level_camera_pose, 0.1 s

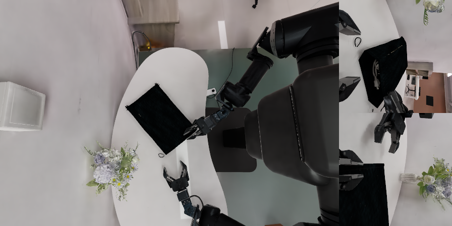R 93 804 31, -77 40 -49, -54 -1 84, 18. L 16 834 -116, -36 28 89, 93 0 37, 80. Camera 894, 0 98 18, 100 0 0
R523701258423540451446499584018 L504709221464528589593500537080

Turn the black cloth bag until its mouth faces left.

R517700256416540464461500592000
